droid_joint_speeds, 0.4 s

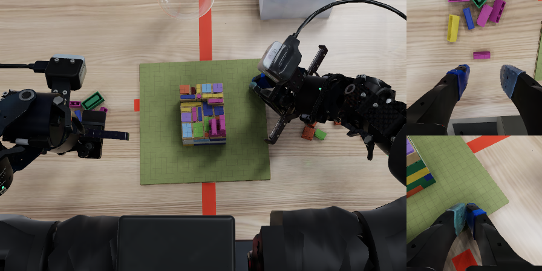R joints 29 28 -68 41 25 27 16, 317 -78 13, 41 67 -62, 85 -53 0, 0. L joints -16 -49 51 99 -56 33 58, 226 179 59, 18 -3 -98, -11 -99 1, 33. Camera -15 -2 849, 29 1 -96, -3 -100 -1

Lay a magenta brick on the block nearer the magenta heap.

[0.00, 0.00, 0.00, 0.00, 0.00, 0.00, 0.00, 1.00, 0.32, -0.01, -0.04, -0.01, 0.07, -0.04, -0.51, 0.64]
